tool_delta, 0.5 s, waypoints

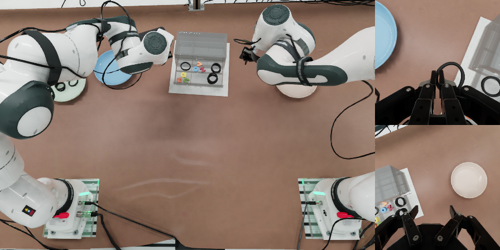R 258 881 550, 10 98 17, 90 -1 -44, 88. L -163 928 615, -13 90 42, 95 -1 32, 8. Camera 1046, -3 95 32, 100 3 0

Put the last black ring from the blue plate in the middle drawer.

R492509495501497498501 L475565486495494515492
